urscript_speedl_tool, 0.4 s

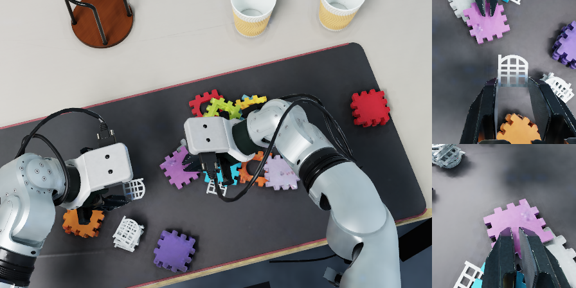R -40 905 277, -76 63 -17, -21 1 98, 7. L -132 862 226, 56 82 13, 25 -1 -97, 27. Camera 929, 0 95 32, 100 0 0

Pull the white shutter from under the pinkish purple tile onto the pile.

speedl(in_tool([0.004, -0.008, -0.045, -0.03, -0.10, 0.48]), a=5) # right
rq_move(235) # right
speedl(in_tool([-0.037, 0.078, -0.025, -0.29, 0.00, 0.40]), a=5) # left
rq_move(183) # left
